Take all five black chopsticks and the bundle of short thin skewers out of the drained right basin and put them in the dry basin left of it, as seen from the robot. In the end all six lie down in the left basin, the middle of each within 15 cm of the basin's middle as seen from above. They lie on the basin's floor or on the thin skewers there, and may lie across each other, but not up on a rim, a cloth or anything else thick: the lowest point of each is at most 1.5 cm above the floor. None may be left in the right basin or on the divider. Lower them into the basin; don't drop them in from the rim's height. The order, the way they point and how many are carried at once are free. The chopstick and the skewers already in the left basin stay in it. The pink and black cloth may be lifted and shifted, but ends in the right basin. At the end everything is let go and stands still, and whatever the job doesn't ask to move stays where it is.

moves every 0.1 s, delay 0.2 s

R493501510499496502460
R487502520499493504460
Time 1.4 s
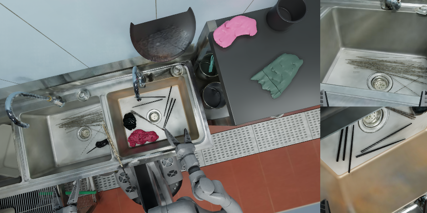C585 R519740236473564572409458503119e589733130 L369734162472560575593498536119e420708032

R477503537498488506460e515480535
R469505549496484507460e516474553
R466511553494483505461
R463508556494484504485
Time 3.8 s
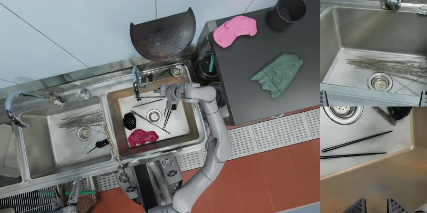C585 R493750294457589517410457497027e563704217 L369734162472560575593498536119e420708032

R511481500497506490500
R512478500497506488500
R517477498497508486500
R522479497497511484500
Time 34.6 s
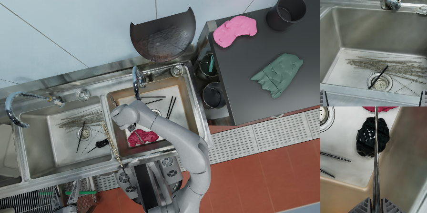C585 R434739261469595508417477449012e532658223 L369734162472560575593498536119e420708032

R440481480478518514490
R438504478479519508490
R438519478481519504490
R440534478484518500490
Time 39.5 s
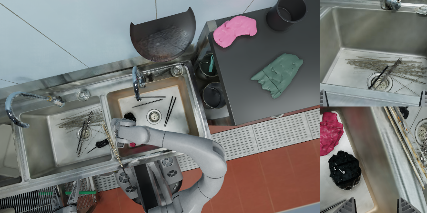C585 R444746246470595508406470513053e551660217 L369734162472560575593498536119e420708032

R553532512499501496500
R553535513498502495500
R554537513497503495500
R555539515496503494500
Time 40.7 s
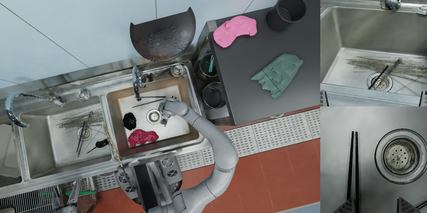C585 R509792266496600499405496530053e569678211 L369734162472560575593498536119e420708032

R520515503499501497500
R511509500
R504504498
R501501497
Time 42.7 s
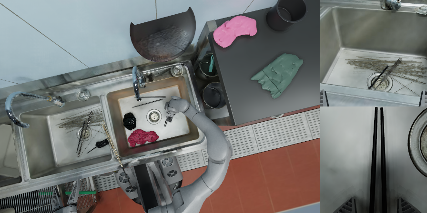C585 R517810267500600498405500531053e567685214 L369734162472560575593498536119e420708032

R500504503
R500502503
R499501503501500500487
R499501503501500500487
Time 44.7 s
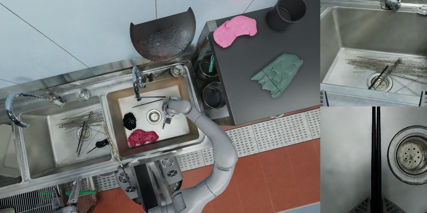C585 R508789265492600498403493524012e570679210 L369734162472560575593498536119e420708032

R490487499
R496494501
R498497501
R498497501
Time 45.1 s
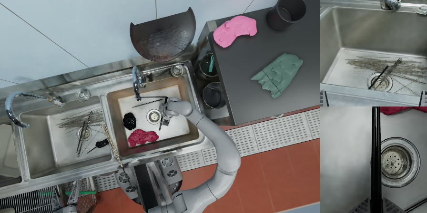C585 R504784263488599499403489522012e571677209 L369734162472560575593498536119e420708032

R498497501
R498497501
R499498501
hold
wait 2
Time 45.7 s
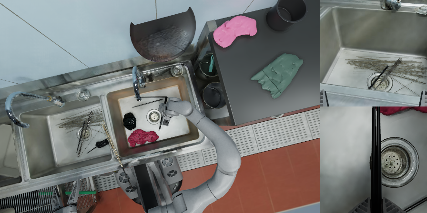C585 R503783264488599499403488522012e571677209 L369734162472560575593498536119e420708032

hold
R491493496500499501490
R482487492500498503490
R467475486501496506490
R457466482501495508490
R450460480502495509490
R450459479502495509490
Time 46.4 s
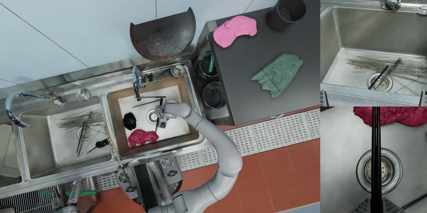C585 R491774258480598498403481517012e571674209 L369734162472560575593498536119e420708032

R448457478501496509490
R447457479501496509490e490478502
R447458482501496509490e486476504
R447457484501496508490
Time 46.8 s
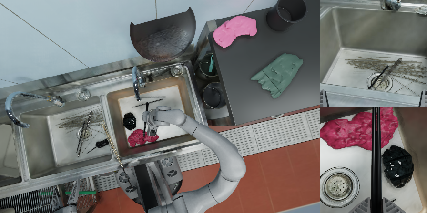C585 R469756248467594497406468510012e568668209 L369734162472560575593498536119e420708032

R445460486501497507490
R443463487501498506490
R440469489501499505490
R438476491502499504490
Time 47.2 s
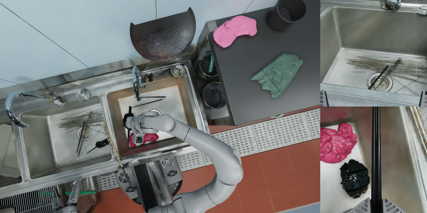C585 R446738242456590497410457505012e560659212 L369734162472560575593498536119e420708032

R435487491502499503490
R433495490502500502490
R432510489
R433520489501501499490
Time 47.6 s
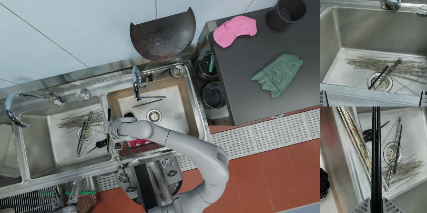C585 R419728238451587499413451502012e542652216 L369734162472560575593498536119e420708032

R438534487501502498490
R441543485500503498490
R447552485500504497490
R451557484499505497490
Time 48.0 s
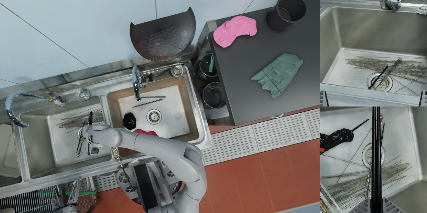C585 R393737233451587501413451504012e519652220 L369734162472560575593498536119e420708032

R457562483499505498490
R461565482499506498490
R466568482499506498490
R469570482499506498490e458550496
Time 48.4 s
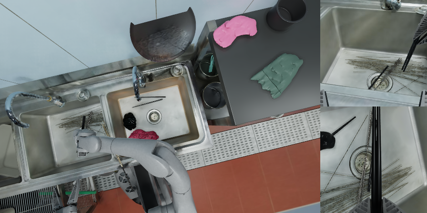C585 R374759228453588504412453510012e498663220 L369734162472560575593498536119e420708032

R475573483499506498490e464555494
R478574483499506499490
R485572485500505499490
R490569487501504499490
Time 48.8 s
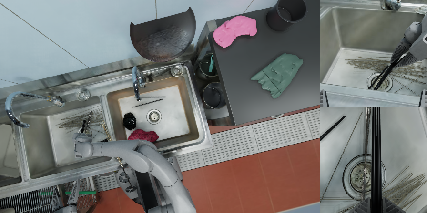C585 R363785222455589507413454519012e483681218 L369734162472560575593498536119e420708032

R495553490
R498538492500502499490e495539493
R500520498e499526497
R504512499
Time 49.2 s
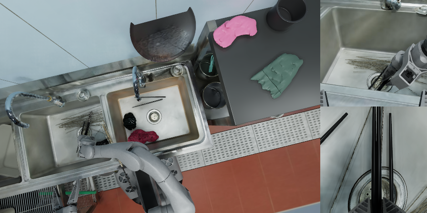C585 R359805219456589510413454521012e476695214 L369734162472560575593498536119e420708032

R502504502
R501503503
R502503502
R502503502
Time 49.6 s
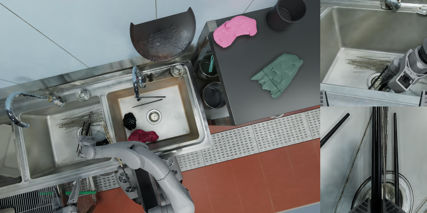C585 R359807218456589510414455522012e476700213 L369734162472560575593498536119e420708032

R502503502
R501502502
R501502502
R501503501
R501503501
R502503502
R502503502
R501502501501500500518
R501502501501500500518
R502490503500500500516
R503479504
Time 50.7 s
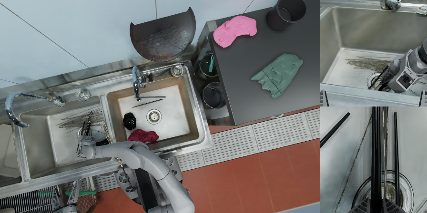C585 R360808218456589510413455522026e477699214 L369734162472560575593498536119e420708032

R508458506498502501500e516481514
R512444507496504501500e522474518
R520437517496506501540
R524434516496506501540
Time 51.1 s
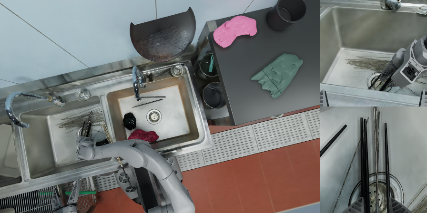C585 R362793217456589506414456525029e482692218 L369734162472560575593498536119e420708032

R528434518496507502522
R531435519495508502500
R536437520494509502500
R537438520494510502500
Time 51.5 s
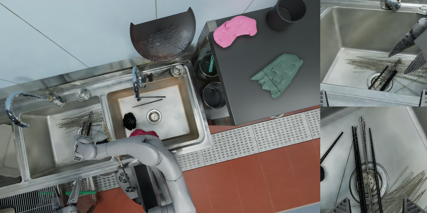C585 R372767221454589502417457536067e495677223 L369734162472560575593498536119e420708032

R542442521494511502500
R545444521494511503500
R551450522494512503500
R556456523494513503500
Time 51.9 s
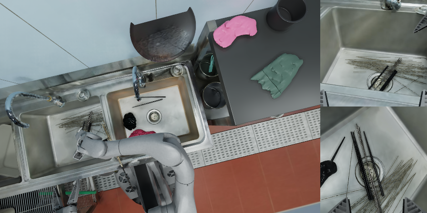C585 R388743226452588499424459551067e514667226 L369734162472560575593498536119e420708032

R563471526494515503500
R566484528494516503500
R566506529494516502500
R564521529495515501500
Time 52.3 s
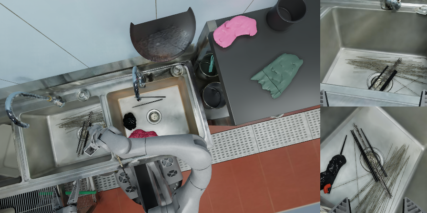C585 R412731234448586500437461567067e538664223 L369734162472560575593498536119e420708032

R559534526496515499500
R555540527496514498500
R552545526496514497500
R551548526495514497500
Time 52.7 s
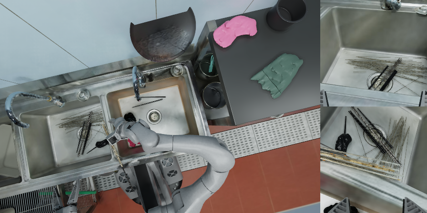C585 R436742244449586505451467581067e558673218 L369734162472560575593498536119e420708032

R549549528495513496500
R548550530495513495500
R548550532494512493500
R547549534494512492500
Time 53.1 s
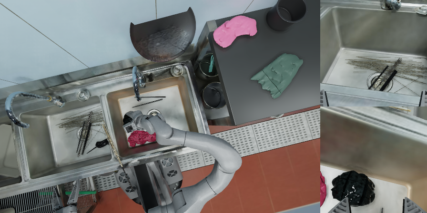C585 R455761255455589508465474590067e567682214 L369734162472560575593498536119e420708032

R544548537494511491500
R543549538494509489500
R539547539494507488500
R536546539494507488500
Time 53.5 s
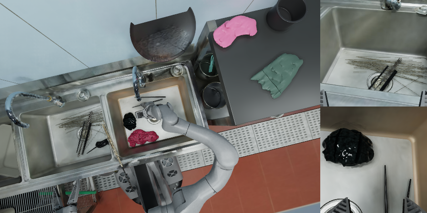C585 R473779270467594506477486596067e566687215 L369734162472560575593498536119e420708032

R528538532496506489500
R523533525497504490500
R517525517497502492500
R514520512498502494500
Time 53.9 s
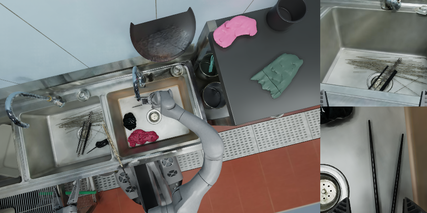C585 R485792284481598503485494599067e557689221 L369734162472560575593498536119e420708032

R508512506499501496500
R504508501
R502505499
R503504498
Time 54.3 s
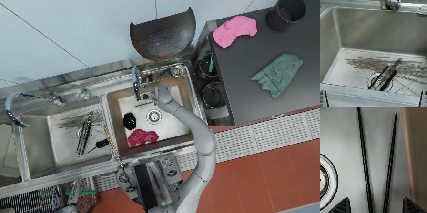C585 R487796288486599501487497599067e551691224 L369734162472560575593498536119e420708032

R503504499
R503504499
R503504499
R503504499
R503504499
R503504499
R503504499
R503503499
R502502499
hold
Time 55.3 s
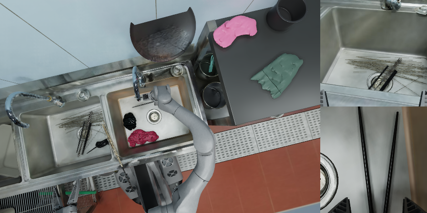C585 R488797287487599501486497599067e550692225 L369734162472560575593498536119e420708032

hold
R497509500499500500495
R494517501498500500495
R492525501
R492529499498500500500
R495525498
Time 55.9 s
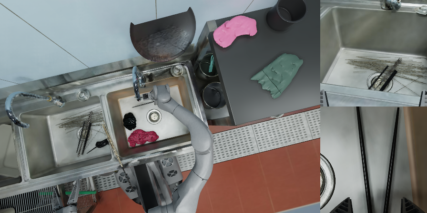C585 R487803288487599500486498599063e548694225 L369734162472560575593498536119e420708032

R496520498
R497512499
R497507499
R497503500
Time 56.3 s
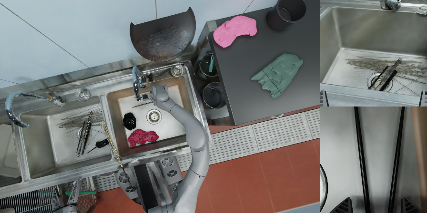C585 R487811288488599498486500599063e545698226 L369734162472560575593498536119e420708032

R497501500
R497500500500500501482
R497500500500500501482
R497500500500500501492
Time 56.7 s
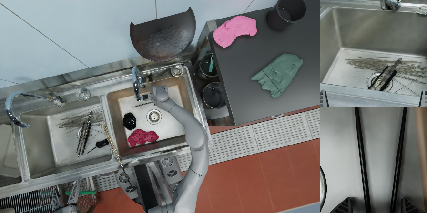C585 R486812288488599498486500599052e545699226 L369734162472560575593498536119e420708032

R497499501
R497499501
R498499500
R498500500500501501483
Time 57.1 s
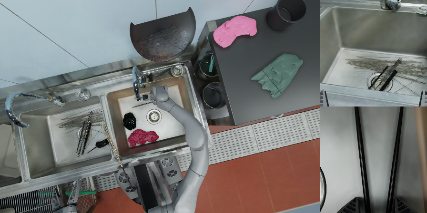C585 R486812288487599498486500599043e545699226 L369734162472560575593498536119e420708032

R497500500500501501483
R498500500499500501476
R498501500499500500485
R498500499500500500493
